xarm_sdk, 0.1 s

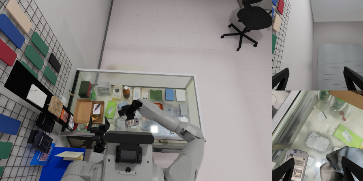R 432 73 94, -22 49 -84, 87 48 6, 77. L 319 216 383, 73 4 69, 5 -100 0, 89. Camera 57 -16 1336, 44 0 -90, 5 -100 2
right.set_servo_cartesian([432.2, 73.4, 94.1, 176.2, -32.4, 120.9])
right.set_gripper_position(729)
left.set_servo_cartesian([319.0, 216.0, 382.8, 0.3, -46.7, -177.5])
left.set_gripper_position(840)

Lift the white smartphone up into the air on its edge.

right.set_servo_cartesian([424.0, 42.3, 80.9, 177.8, -32.8, 116.5])
right.set_gripper_position(736)
left.set_servo_cartesian([319.1, 216.1, 382.7, 0.3, -46.7, -177.4])
